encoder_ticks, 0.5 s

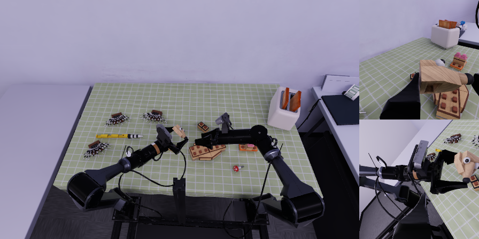R joints 15 69 -54 72 64 -49, 210 -43 297, 13 92 -38, 69 -36 -63, 81. L joints -32 72 -26 28 -36 -19, 275 49 216, 64 -75 -19, -77 -64 -3, 78. Camera -195 18 1016, 57 4 -82, 3 -100 -2
2216,2828,1435,2867,2772,1495,81,1681,2868,1748,2370,1638,1834,78

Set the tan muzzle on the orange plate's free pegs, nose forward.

2216,2827,1435,2867,2772,1495,81,1669,2852,1736,2505,1520,1966,37
